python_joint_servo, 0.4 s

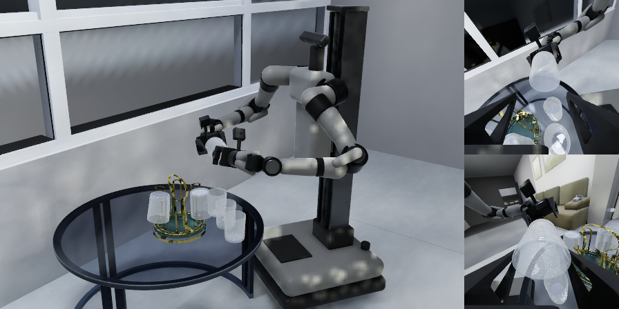R joints 0 51 -17 -120 45 7 -62, 396 -28 264, 0 100 -2, 98 -1 -20, 77. L joints 10 53 4 -125 29 -8 -70, 400 99 277, 7 -97 -21, -96 -1 -27, 88. Camera 948 1706 901, -32 -88 -34, -94 34 0
right.servo_j([-0.003, 0.898, -0.292, -2.097, 0.783, 0.124, -1.091])
right.gripper.move(0.077)
left.servo_j([0.179, 0.924, 0.066, -2.181, 0.513, -0.145, -1.230])
left.gripper.move(0.088)

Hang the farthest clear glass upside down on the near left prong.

right.servo_j([-0.014, 0.889, -0.292, -2.094, 0.790, 0.122, -1.102])
right.gripper.move(0.035)
left.servo_j([0.180, 0.925, 0.066, -2.179, 0.521, -0.148, -1.234])
left.gripper.move(0.090)
